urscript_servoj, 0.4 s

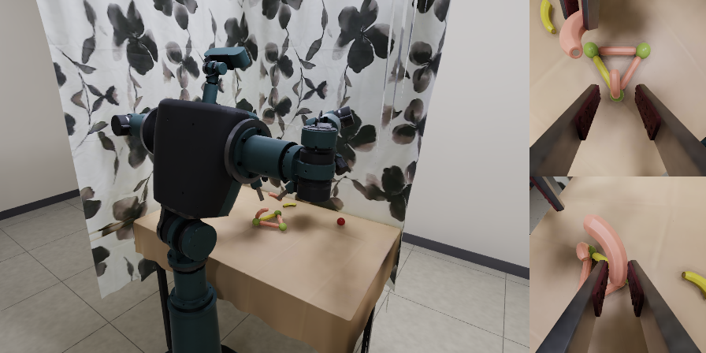R joints 13 114 67 35 69 78 -117, 421 27 109, -35 61 -71, 92 35 -16, 17. L joints -102 -134 153 -113 38 125 6, 326 58 137, 23 -22 -95, -66 -75 1, 33. Camera -573 -728 656, 72 61 -34, 65 -76 0
servoj([0.2206, 1.9819, 1.1685, 0.6083, 1.2052, 1.3545, -2.0366]) # right
rq_move(205) # right
servoj([-1.7735, -2.3317, 2.6687, -1.9712, 0.6712, 2.1828, 0.1003]) # left
rq_move(158) # left

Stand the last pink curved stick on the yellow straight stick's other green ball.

servoj([0.1624, 1.9187, 1.1733, 0.5696, 1.2832, 1.4494, -2.3573]) # right
rq_move(246) # right
servoj([-1.7656, -2.3200, 2.6707, -1.9756, 0.6736, 2.1798, 0.1003]) # left
rq_move(156) # left
